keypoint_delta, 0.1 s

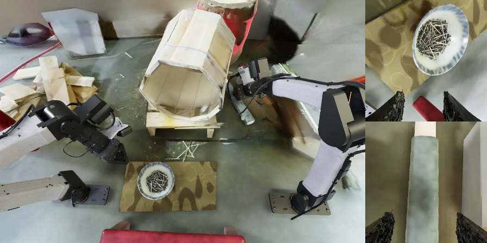R 260 657 545, -16 82 54, 94 -3 33, 58. L -210 570 186, 47 85 -25, 76 -53 -39, 37. Camera 732, -1 86 51, 100 2 0

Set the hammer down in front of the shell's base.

R500501501505501501497501498 L500500500503498498496503501
